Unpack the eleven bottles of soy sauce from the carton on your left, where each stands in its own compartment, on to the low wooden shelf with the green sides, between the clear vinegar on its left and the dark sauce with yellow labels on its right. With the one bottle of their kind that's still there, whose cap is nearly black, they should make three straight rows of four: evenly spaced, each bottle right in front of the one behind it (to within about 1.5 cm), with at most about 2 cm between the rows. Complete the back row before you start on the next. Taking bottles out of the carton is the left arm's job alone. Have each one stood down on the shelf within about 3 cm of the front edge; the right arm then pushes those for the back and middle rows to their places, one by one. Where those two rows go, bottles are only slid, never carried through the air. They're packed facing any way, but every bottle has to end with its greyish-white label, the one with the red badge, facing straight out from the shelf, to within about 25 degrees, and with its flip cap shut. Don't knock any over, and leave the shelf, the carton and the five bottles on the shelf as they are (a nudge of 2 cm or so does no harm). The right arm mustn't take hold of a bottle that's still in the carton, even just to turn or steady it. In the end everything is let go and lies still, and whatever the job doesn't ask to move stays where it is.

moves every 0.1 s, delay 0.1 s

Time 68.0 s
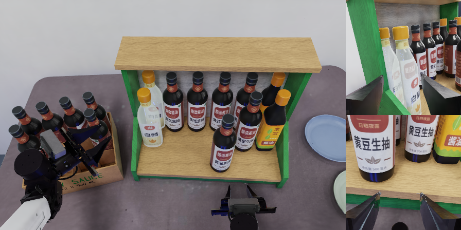C553 R536694333499527596600498502047 L442653353572495569569510428046

R480501509 L437538514488491495500
R494501504 L457532510488494494500
R498501501 L475528506488496493500
L490524503488499493500
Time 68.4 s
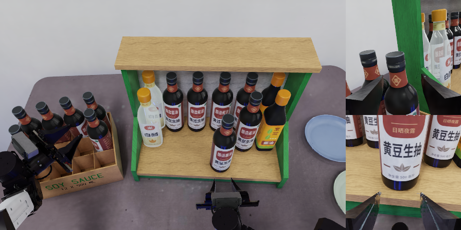C553 R531694335498526596600498502047 L425657358567495574574511434046

L494524502488499492500
L497524501487498492500
L497524501487498492500
L497524501487498492500
